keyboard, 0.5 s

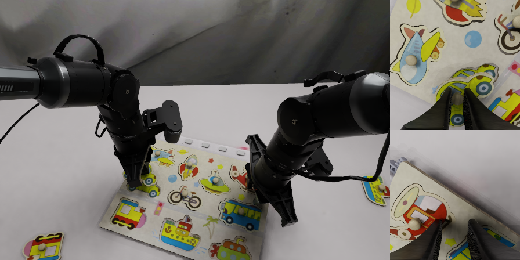R 108 435 297, -14 97 20, 24 23 -94, 26. L -116 412 348, 6 99 12, 18 10 -98, 11. Camera 477, -2 67 74, 100 3 0

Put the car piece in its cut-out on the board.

L> d1 f3 s2 x11
